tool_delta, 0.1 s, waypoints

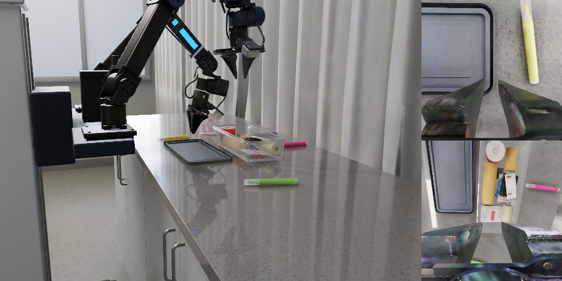R 92 57 1266, 7 100 4, 91 -8 40, 30. L -66 264 1462, -23 97 -8, -36 0 93, 19. Camera 311, 0 20 98, 100 0 0

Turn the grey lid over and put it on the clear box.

R503498491499498510501 L503503510500502500501
